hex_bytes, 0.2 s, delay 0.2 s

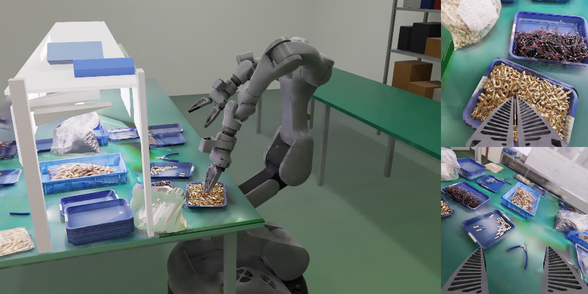R -108 596 2035, -71 64 -28, -61 -37 70, 119. L -52 766 1600, -34 93 -16, -42 0 91, 3. Camera 812, 0 34 94, 100 0 0

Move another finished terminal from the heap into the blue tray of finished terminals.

80080080080080080001984586D7A37BA8078B8FDF
